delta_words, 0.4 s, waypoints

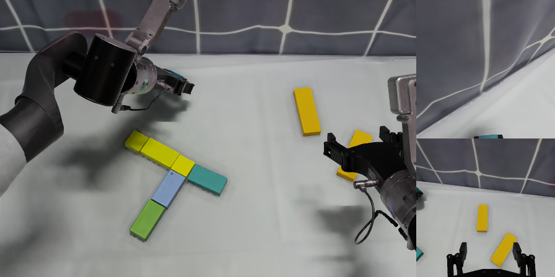R 214 693 345, -13 60 79, 99 2 15, 71. L -63 807 519, 29 82 49, 87 -1 -50, 29. Camera 852, 0 90 45, 100 0 0

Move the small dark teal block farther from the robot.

L right 3 down 9 away 1 tipaway 0 close 12
